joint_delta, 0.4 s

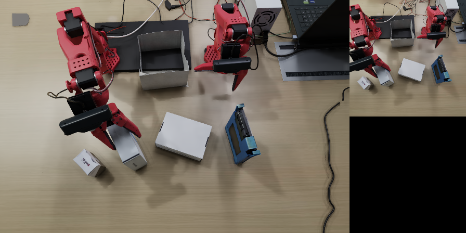R joints -19 2 -4 53 98, 277 -92 127, 59 19 -78, 39 -92 7, 54. L joints -1 -96 77 83 -93, 108 188 52, 42 3 -91, 6 100 6, 116. Camera 397 30 605, -35 1 -94, 4 100 -1

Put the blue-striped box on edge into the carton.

R500508506498499481 L500474511515500500
